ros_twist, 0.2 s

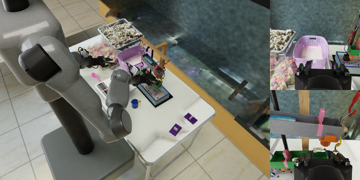R 562 -94 152, 85 -3 -52, 0 -100 7, 40. L 409 203 160, 90 -4 -43, -1 -100 8, 53. Camera -15 -706 1059, 35 53 -77, 83 -55 0

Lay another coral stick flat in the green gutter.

right_twist: {linear: {x: 0.002, y: -0.001, z: -0.033}, angular: {x: 0.00, y: 0.00, z: 0.00}}
right_gripper: {position: 0.031}
left_twist: {linear: {x: 0.000, y: 0.000, z: 0.000}, angular: {x: 0.00, y: 0.00, z: 0.00}}
left_gripper: {position: 0.053}
